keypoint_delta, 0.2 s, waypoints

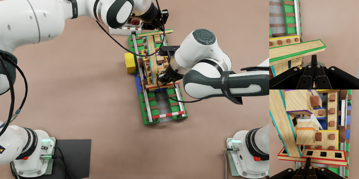R 132 846 350, -22 98 -3, 96 22 16, 0. L 114 722 560, 53 84 7, 83 -54 14, 0. Camera 1035, -1 94 35, 100 1 0

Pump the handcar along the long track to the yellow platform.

R504501498500500498500500498 L500499500506496503498501501
